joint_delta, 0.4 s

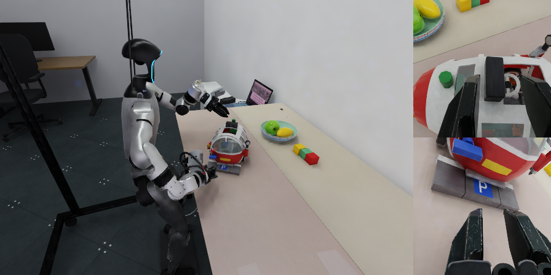R joints -2 -78 40 32 42 -69 27, 232 -254 62, 66 67 -34, 73 -46 51, 18. L joints -69 8 -12 -4 -103 74 81, 346 -54 192, 73 -44 -53, -47 -88 9, 34. Camera 69 -845 587, 20 83 -53, 97 -23 0

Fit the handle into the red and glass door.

done
